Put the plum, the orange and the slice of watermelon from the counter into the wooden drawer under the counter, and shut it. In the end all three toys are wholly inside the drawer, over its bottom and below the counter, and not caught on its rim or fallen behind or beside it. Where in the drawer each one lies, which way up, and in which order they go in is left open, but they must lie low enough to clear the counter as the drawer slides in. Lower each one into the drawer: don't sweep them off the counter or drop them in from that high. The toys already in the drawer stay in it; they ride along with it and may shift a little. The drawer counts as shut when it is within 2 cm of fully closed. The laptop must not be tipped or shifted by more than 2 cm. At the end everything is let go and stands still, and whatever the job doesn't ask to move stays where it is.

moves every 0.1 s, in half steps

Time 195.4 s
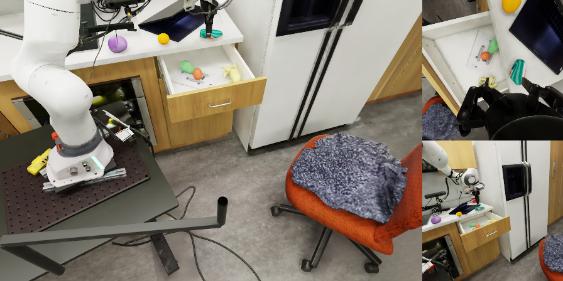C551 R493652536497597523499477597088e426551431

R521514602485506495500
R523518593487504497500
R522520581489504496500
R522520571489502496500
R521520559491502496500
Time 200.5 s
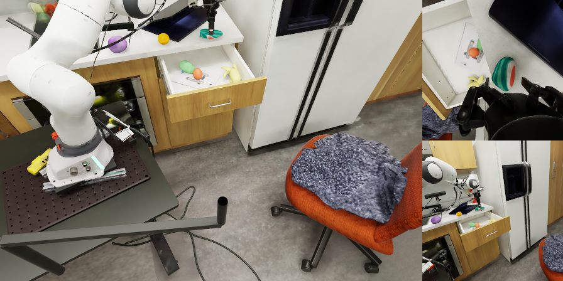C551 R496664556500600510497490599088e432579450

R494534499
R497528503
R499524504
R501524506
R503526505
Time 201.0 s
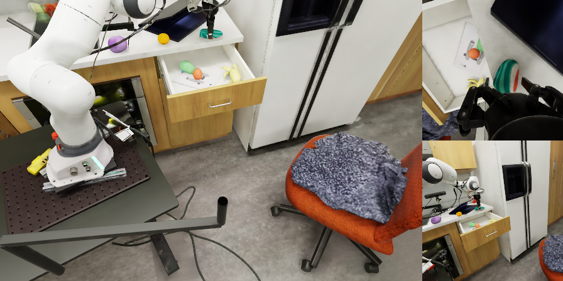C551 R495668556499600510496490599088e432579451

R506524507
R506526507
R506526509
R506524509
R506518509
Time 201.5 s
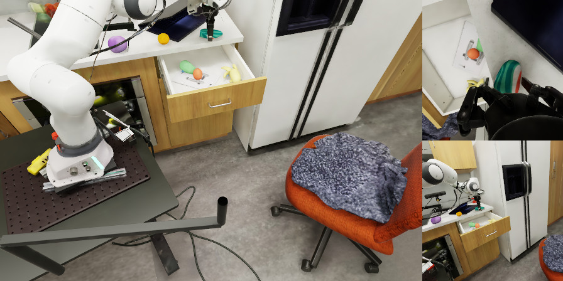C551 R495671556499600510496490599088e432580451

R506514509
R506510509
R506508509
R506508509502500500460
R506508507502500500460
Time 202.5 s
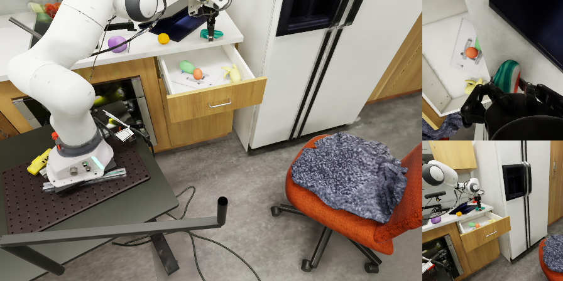C551 R496672557500599511496489599067e432582451

hold
R497504497
R495504497
R495504497
R495504497
R495504497
R495504497
R495504497
R495504497
R495504497
R495504497
R495504497
R497476495
R496450493
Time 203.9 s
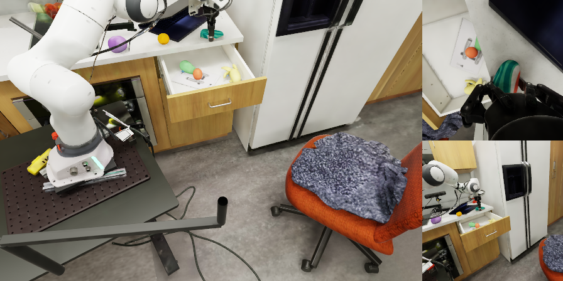C551 R496672557499599510496489599066e433582451

R502450465500488502490
R509452439504478501490
R509460422504476501490
R505476405504474501490
R500490398506472501490
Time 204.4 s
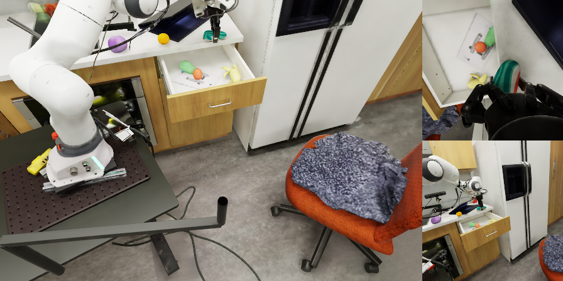C551 R500670548497599511483489598066e435576447

R493500397506470501490
R490516400506468501490
R487528403504466499490
R484534411503468497490
R485544421502468498490
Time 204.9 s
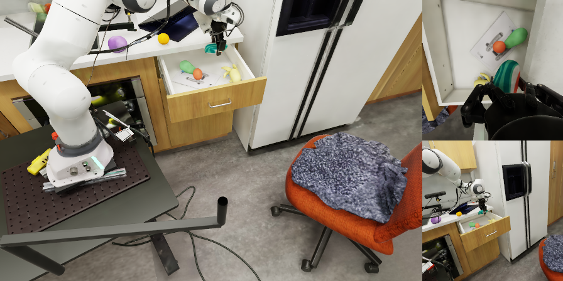C551 R502678533493599511462487592066e437568440

R485550432501468496490
R488552437501468496490
R491558443501470494490
R495564448500472492490
R498568453498472492490
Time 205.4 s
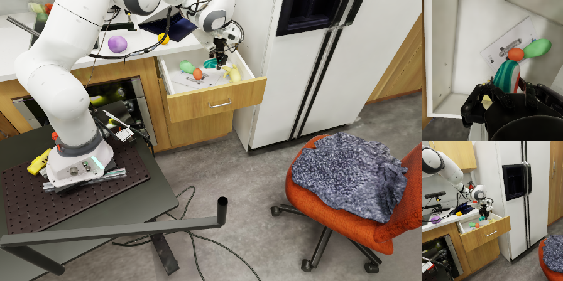C551 R501692523490599509445487583066e440569438

R501570467498480492490
R502562479500486492490
R504552489500492492490
R503538493502494491490
R505526495503496493490
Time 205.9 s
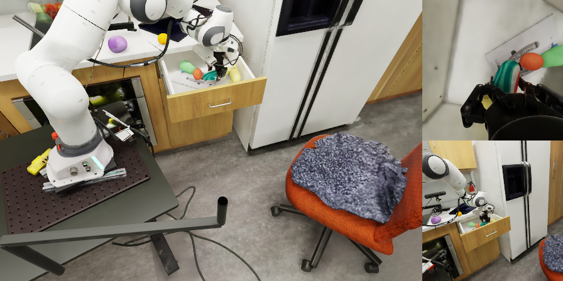C551 R500706519490599507440488579066e443575440

R506516499503498493490
R508508498501498494490
R510506500501498494490
R511504502502498491490
R511506504502498491490
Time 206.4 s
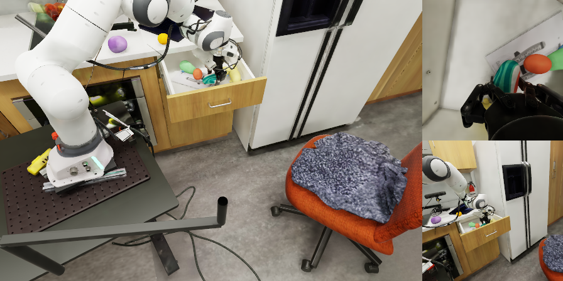C551 R499710519490599507440488579066e444577440

R511506504502498491490
R511502502503498493490
R511498502501498494490
R511494502501498494490
R511494502501498494490
R511494502501498494490
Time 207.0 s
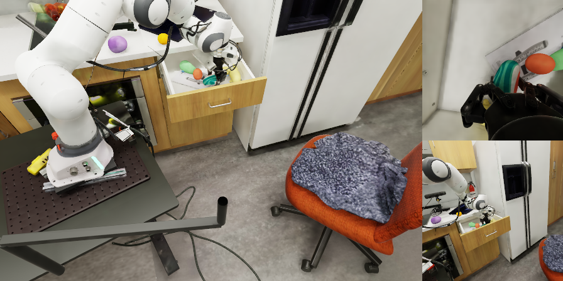C551 R500711519490599508439488579066e444578440

R508494500501498494490
R508494500501498494490
R504496501
hold
hold
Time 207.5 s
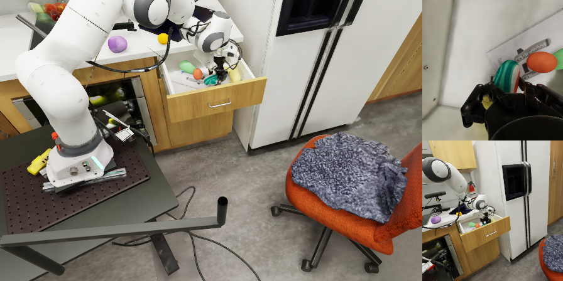C551 R501711520493599508438490577065e444578440

R497498497
R497498497
R495498495
R495498495
R495498495
R497496497
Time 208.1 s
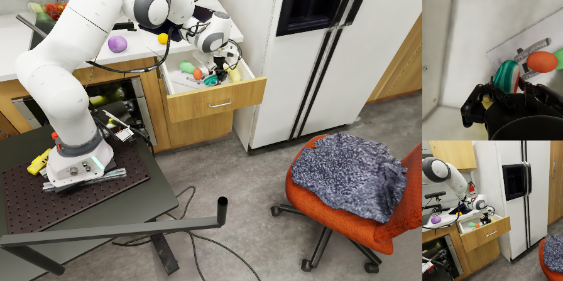C551 R501711520493599508438490578065e444578440

R497496497
R497496497
R497496497
R497496497
R497496497
R497496497
R500496498
hold
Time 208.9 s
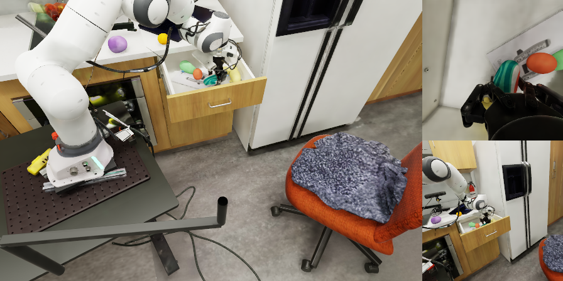C551 R501711519493599508438490578065e444577440

hold
hold
hold
R500498500500500500523
R500500500500500500523
R500500500500500500523
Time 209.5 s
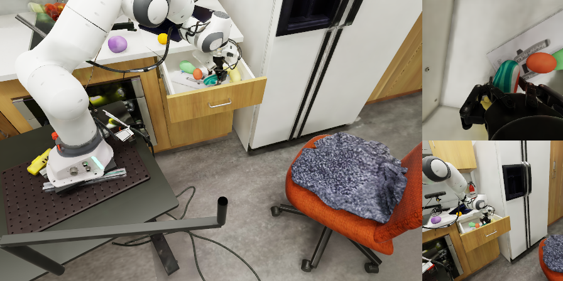C551 R501711519493599508438490578078e444577440

R500500500500500500516
hold
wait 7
R502472498
R503444495
R499402496498504500500
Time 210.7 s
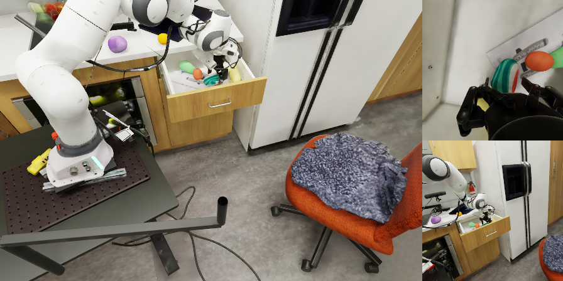C551 R502708519494599508438490578088e443575439

R491370496496508501500
R471352507494518499500
R451350519491526498500
R433358529489534496500
R424368537487538495500
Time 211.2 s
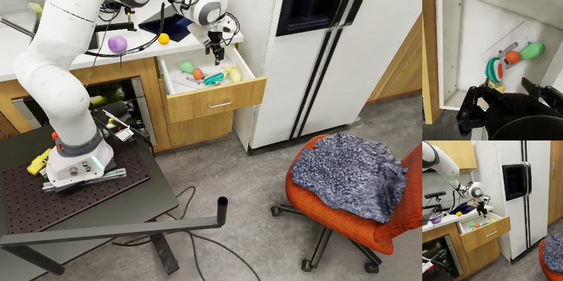C551 R496681524495600506450492586088e435561435

R424376537487540495500
R429380538486540493500
R431382538486540493500
R431382540488540492500
R426382545488542490500
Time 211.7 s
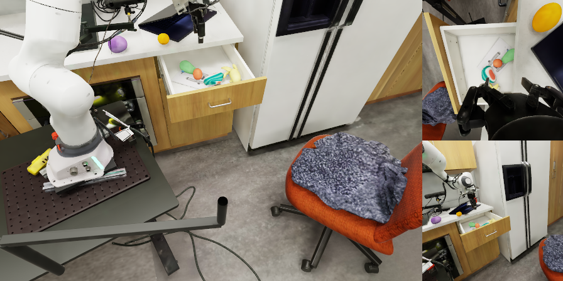C551 R480658530499600499475501597088e423552434

R423386548490542490500
R410396547490540490500
R402404546491538488500
R404428538491532488500
R408448531493528487500
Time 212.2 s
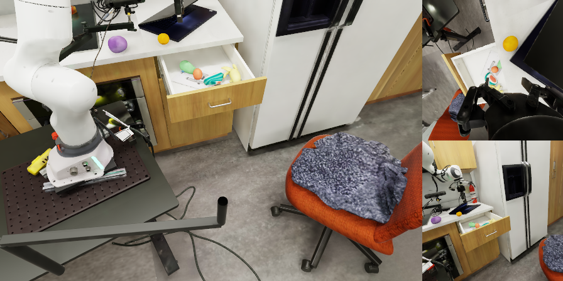C551 R461640537505600493500507600088e414547434

R413462525493524489500
R445478518496516493500
R443486513496514493500
R438492506498512490500
R421494503498514490500
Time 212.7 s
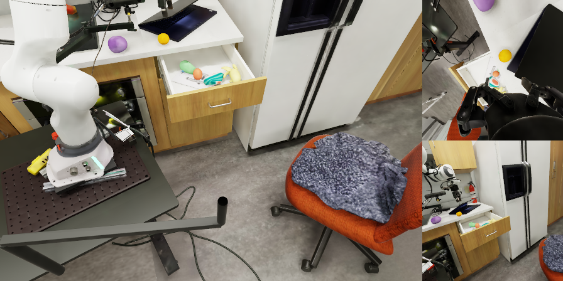C551 R448637540509599490512509599088e408545434

R433496501498510492500
R425500496498508492500
R424504490500508492500
R413508489500510490500
R431506493502506491500
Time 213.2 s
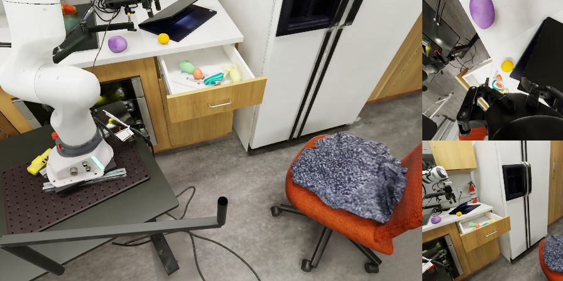C551 R433637538514598487519510598088e403543432

R425508494504506491500
R423512493504506491500
R415516488504508491500
R431512493505504493500
R428514491507504492500
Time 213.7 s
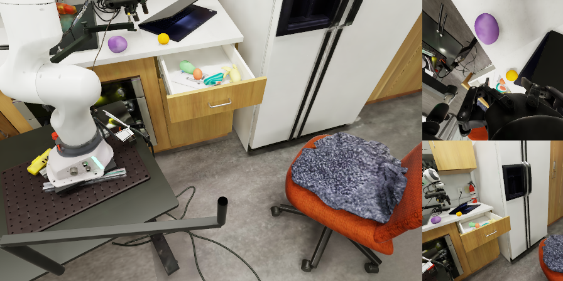C551 R419640535519597487524509597088e398541429

R426514490507504492500
R417518486507506492500
R432512490507504494500
R428514489507502494500
R428514487507504494500
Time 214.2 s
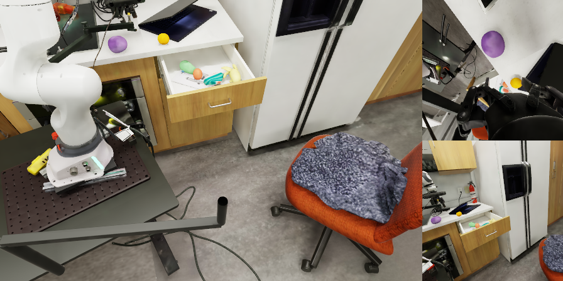C551 R407643531523596487528506596088e394539427

R425516486507504492500
R432514489507502494500
R441512491505502495500
R452508494505502497500
R460506497505502497500
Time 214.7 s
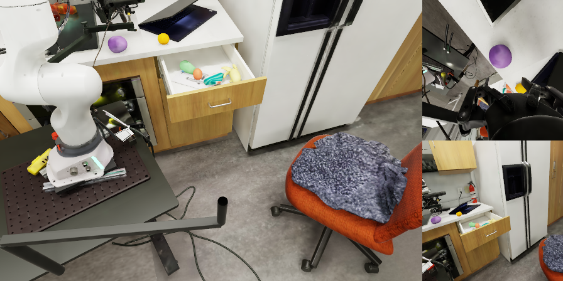C551 R396646527527595488531504595088e392538425

R465504500506502499500
R467504501
R472502502
R474502504506500499500
R475502506
